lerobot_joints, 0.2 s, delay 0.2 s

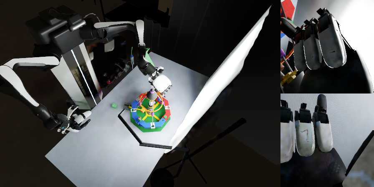R joints -60 -27 52 62 -40 13, 277 -218 125, 50 82 -29, 20 22 96, 91, tips 35 125 70, 36 8 77, 23 74 8, 39 72 -5, 53 72 -17. L joints 2 -65 63 59 46 10, 524 199 188, 4 -33 -94, 100 4 4, 18, tips 31 -95 70, 31 -50 72, 20 -74 9, 32 -73 -5, 47 -73 -20. Camera 792 -290 1024, -36 40 -84, 74 67 0
{"right_j1.pos": -60.5, "right_j2.pos": -27.0, "right_j3.pos": 52.0, "right_j4.pos": 61.6, "right_j5.pos": -39.5, "right_j6.pos": 12.7, "right_grip.pos": 96, "right_thumb_x.pos": 35.2, "right_thumb_y.pos": 125.4, "right_thumb_z.pos": 69.6, "right_index_x.pos": 36.0, "right_index_y.pos": 8.5, "right_index_z.pos": 77.3, "right_middle_x.pos": 23.3, "right_middle_y.pos": 73.7, "right_middle_z.pos": 8.2, "right_ring_x.pos": 38.7, "right_ring_y.pos": 71.9, "right_ring_z.pos": -4.9, "right_little_x.pos": 52.6, "right_little_y.pos": 72.3, "right_little_z.pos": -16.8, "left_j1.pos": 1.6, "left_j2.pos": -64.7, "left_j3.pos": 63.4, "left_j4.pos": 59.2, "left_j5.pos": 46.1, "left_j6.pos": 9.7, "left_grip.pos": 18, "left_thumb_x.pos": 30.9, "left_thumb_y.pos": -94.5, "left_thumb_z.pos": 70.0, "left_index_x.pos": 30.9, "left_index_y.pos": -49.8, "left_index_z.pos": 72.3, "left_middle_x.pos": 19.5, "left_middle_y.pos": -73.8, "left_middle_z.pos": 8.9, "left_ring_x.pos": 32.2, "left_ring_y.pos": -72.9, "left_ring_z.pos": -4.6, "left_little_x.pos": 47.3, "left_little_y.pos": -72.7, "left_little_z.pos": -19.9}

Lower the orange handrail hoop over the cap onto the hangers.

{"right_j1.pos": -60.5, "right_j2.pos": -27.0, "right_j3.pos": 52.0, "right_j4.pos": 61.6, "right_j5.pos": -39.5, "right_j6.pos": 12.7, "right_grip.pos": 100, "right_thumb_x.pos": 35.3, "right_thumb_y.pos": 124.7, "right_thumb_z.pos": 69.7, "right_index_x.pos": 36.2, "right_index_y.pos": 9.2, "right_index_z.pos": 77.3, "right_middle_x.pos": 23.3, "right_middle_y.pos": 73.7, "right_middle_z.pos": 8.1, "right_ring_x.pos": 38.7, "right_ring_y.pos": 71.9, "right_ring_z.pos": -4.9, "right_little_x.pos": 52.6, "right_little_y.pos": 72.3, "right_little_z.pos": -16.9, "left_j1.pos": 1.8, "left_j2.pos": -64.7, "left_j3.pos": 63.5, "left_j4.pos": 59.4, "left_j5.pos": 45.3, "left_j6.pos": 10.0, "left_grip.pos": 38, "left_thumb_x.pos": 30.8, "left_thumb_y.pos": -94.7, "left_thumb_z.pos": 70.0, "left_index_x.pos": 30.9, "left_index_y.pos": -49.8, "left_index_z.pos": 72.3, "left_middle_x.pos": 19.5, "left_middle_y.pos": -73.8, "left_middle_z.pos": 8.9, "left_ring_x.pos": 32.1, "left_ring_y.pos": -72.9, "left_ring_z.pos": -4.7, "left_little_x.pos": 47.3, "left_little_y.pos": -72.7, "left_little_z.pos": -19.9}
